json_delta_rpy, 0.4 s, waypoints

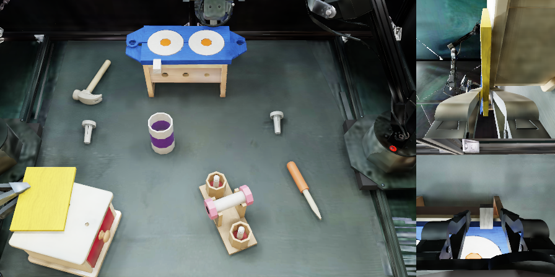R 333 -53 146, 0 -1 -100, 0 -100 1, 38. L -132 334 117, 35 -94 -1, -1 1 -100, 8. Camera -500 -11 857, 55 -3 -84, -2 -100 2

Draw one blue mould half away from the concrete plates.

{"right": {"position": {"x": -0.3, "y": 1.1, "z": 2.4}, "rotation": {"roll": 0.7, "pitch": 0.3, "yaw": -0.6}}, "left": {"position": {"x": -0.1, "y": -0.4, "z": -0.1}, "rotation": {"roll": 0.2, "pitch": -0.1, "yaw": 0.7}, "grip": 0.48}}
